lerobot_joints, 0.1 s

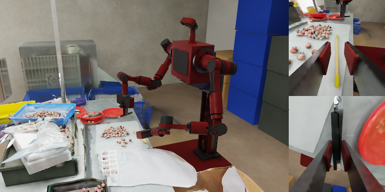R joints 140 -118 -78 -59 -29 107 -19, 497 -101 52, 1 -1 -100, 40 -92 1, 17. L joints -102 -61 113 -93 -92 64 74, 486 273 70, 13 -90 -42, -99 -14 0, 24. Camera 989 1676 868, -32 -88 -34, -94 34 0
{"right_j1.pos": 140.1, "right_j2.pos": -117.9, "right_j3.pos": -77.5, "right_j4.pos": -58.7, "right_j5.pos": -29.1, "right_j6.pos": 106.5, "right_j7.pos": -18.7, "right_grip.pos": 18, "left_j1.pos": -101.7, "left_j2.pos": -61.0, "left_j3.pos": 113.4, "left_j4.pos": -93.0, "left_j5.pos": -92.1, "left_j6.pos": 64.1, "left_j7.pos": 74.2, "left_grip.pos": 26}

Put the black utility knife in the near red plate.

{"right_j1.pos": 142.8, "right_j2.pos": -113.4, "right_j3.pos": -75.1, "right_j4.pos": -57.6, "right_j5.pos": -27.9, "right_j6.pos": 107.2, "right_j7.pos": -22.5, "right_grip.pos": 7, "left_j1.pos": -101.7, "left_j2.pos": -61.0, "left_j3.pos": 113.4, "left_j4.pos": -93.0, "left_j5.pos": -92.1, "left_j6.pos": 64.1, "left_j7.pos": 74.2, "left_grip.pos": 25}
